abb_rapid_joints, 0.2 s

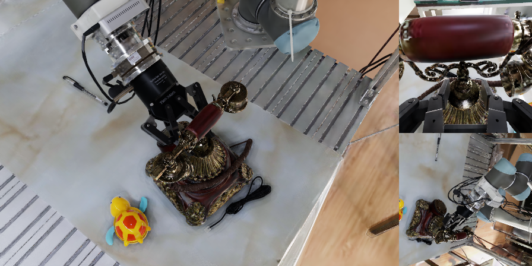R joints -27 -86 105 -81 -38 -122, 514 164 169, 10 83 -54, 99 -12 0, 48. Camera 767 332 750, -40 -27 -87, -60 80 3
MoveAbsJ [-26.8,-86.2,105.2,-81.1,-38.0,-122.1], vmax, fine, tool0;
g_MoveTo 47.9;

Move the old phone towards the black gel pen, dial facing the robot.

MoveAbsJ [-26.7,-86.2,105.2,-81.1,-38.0,-122.0], vmax, fine, tool0;
g_MoveTo 7.1;
